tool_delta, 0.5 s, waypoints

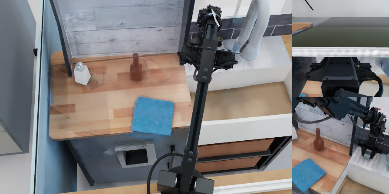R 172 832 632, -1 100 -4, 99 2 12, 24. Camera 849, 0 87 50, 100 0 0

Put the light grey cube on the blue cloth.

R502501471500503500489
